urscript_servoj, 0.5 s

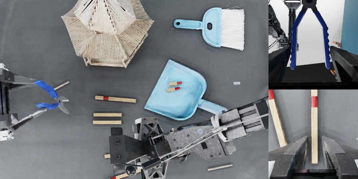R joints 16 23 20 -8 23 17, -114 -4 16, -4 41 -91, 99 10 0, 17. L joints -40 -37 80 113 57 43, -15 198 196, 20 -97 -14, 98 20 0, 52. Camera -171 -8 809, 27 1 -96, 2 -100 -1
servoj([0.2780, 0.4013, 0.3479, -0.1478, 0.4002, 0.2982]) # right
rq_move(191) # right
servoj([-0.6910, -0.6388, 1.3914, 1.9689, 0.9888, 0.7435]) # left
rq_move(59) # left

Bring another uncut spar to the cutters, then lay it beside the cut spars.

servoj([0.2692, 0.3161, 0.3353, -0.1118, 0.5094, 0.2466]) # right
rq_move(255) # right
rq_move(71) # left
